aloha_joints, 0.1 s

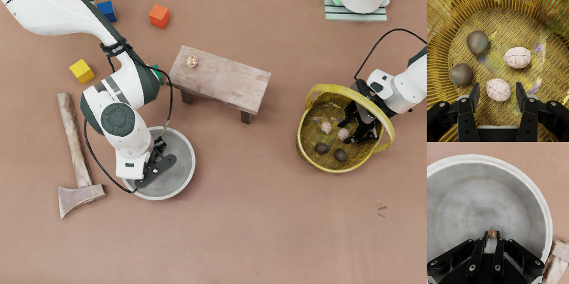R joints 22 50 10 -83 -12 133 -4, 616 -153 23, 1 0 -100, 65 -76 0, 26. L joints -99 -75 114 -136 89 146 35, 507 428 30, 23 -42 -88, -97 -15 -18, 55. Camera 873 49 1033, -31 -2 -95, -3 100 -1
[-1.719, -1.312, 1.989, -2.373, 1.562, 2.543, 0.612, 0.63, 0.393, 0.881, 0.182, -1.455, -0.206, 2.324, -0.064, 0.30]

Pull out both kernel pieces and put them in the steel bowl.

[-1.719, -1.311, 1.989, -2.374, 1.562, 2.543, 0.608, 0.62, 0.393, 0.881, 0.182, -1.455, -0.206, 2.324, -0.064, 0.05]
